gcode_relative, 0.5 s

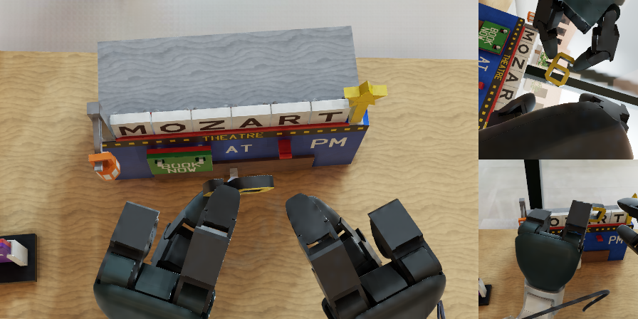R 286 -59 309, 74 67 3, -23 22 95, 54, tips -29 46 126, -30 110 125, -58 39 54. L 296 9 307, 90 -42 7, -20 -26 94, 30, tips 14 61 126, 14 95 125, 46 35 50. Camera 144 -8 880, 31 0 -95, 2 -100 0

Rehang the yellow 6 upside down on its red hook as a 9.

T1 G91 G1 X-7.9 Y15.3 Z10.5 A9.8 B0.5 C1.7 S51.7
T2 G91 G1 X-3.3 Y7.7 Z13.1 A-9.4 B-1.3 C0.2 S23.1
